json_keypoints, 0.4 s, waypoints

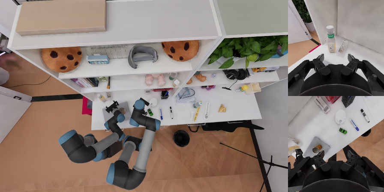R 331 -224 330, 0 2 -100, -68 -73 -1, 85. L 481 88 162, 68 45 -58, 55 -84 -1, 85. Camera 123 -230 1553, 27 -4 -96, -14 -99 0
{"right": {"points": [331.3, -226.1, 449.7, 367.1, -185.5, 330.4, 295.8, -262.5, 329.0]}, "left": {"points": [399.6, 34.3, 231.8, 509.5, 44.7, 161.5, 452.0, 132.1, 162.3]}}

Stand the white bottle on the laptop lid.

{"left": {"points": [496.0, 122.7, 153.5, 614.8, 150.1, 105.7, 549.7, 232.2, 105.6]}}
